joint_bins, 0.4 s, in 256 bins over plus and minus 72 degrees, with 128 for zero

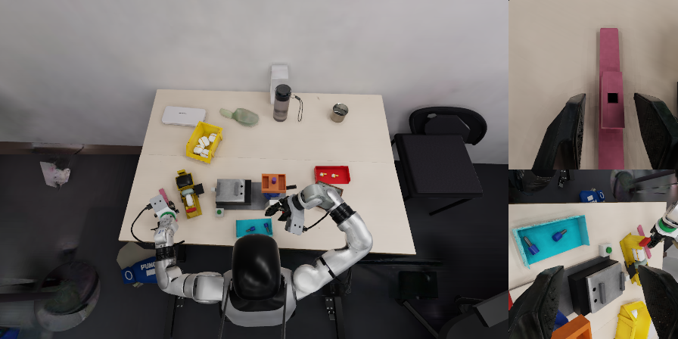R joints -111 -81 85 -3 42 -53 71, 205 -59 230, -19 65 -74, 14 76 64, 56. L joints -18 55 13 6 -71 46 30, 324 377 33, 69 36 -64, 46 -89 0, 36. Camera 2 0 1058, 41 0 -91, -4 -100 -2

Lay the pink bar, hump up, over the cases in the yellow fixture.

128 128 128 128 128 128 128 176 123 127 124 136 132 125 123 112
